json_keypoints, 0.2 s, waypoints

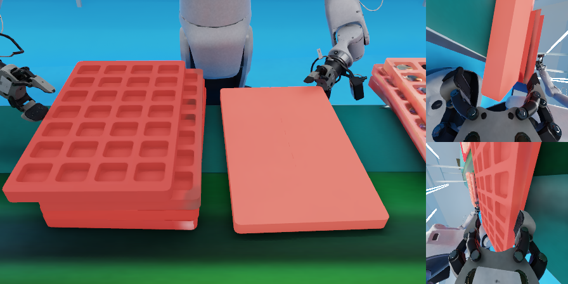R 395 -372 141, 25 84 -48, 1 -50 -87, 79. L 168 299 7, 69 -60 -40, 20 -38 90, 119. Camera 1075 10 602, -76 0 -64, 0 100 0
{"right": {"points": [365.7, -472.6, 198.7, 395.0, -347.1, 183.8, 395.7, -396.3, 98.1]}, "left": {"points": [85.2, 371.5, 55.7, 181.5, 272.6, 70.1, 153.8, 325.6, -55.8]}}

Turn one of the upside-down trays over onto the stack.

{"right": {"points": [365.1, -460.3, 200.2, 393.9, -334.4, 185.2, 394.5, -384.7, 98.6]}, "left": {"points": [85.1, 371.5, 55.6, 181.5, 272.5, 70.6, 153.6, 325.7, -56.3]}}
